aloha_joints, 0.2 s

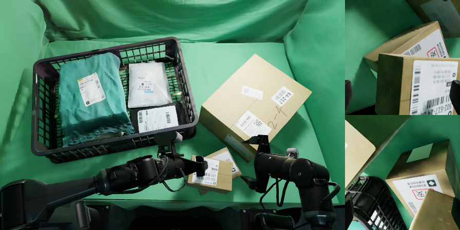R joints -6 53 -38 26 63 74, 183 -223 162, 32 38 -87, -94 4 -33, 100. L joints -68 84 -60 8 37 -74, 160 -43 165, 24 -52 -82, -4 -85 52, 100. Camera 13 -10 886, 40 3 -92, 4 -100 -2
[-1.184, 1.465, -1.045, 0.135, 0.639, -1.285, 1.00, -0.101, 0.924, -0.655, 0.462, 1.092, 1.291, 1.00]

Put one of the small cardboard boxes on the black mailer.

[-1.211, 1.485, -1.070, 0.149, 0.614, -1.258, 1.00, -0.124, 0.904, -0.609, 0.506, 1.103, 1.277, 1.00]
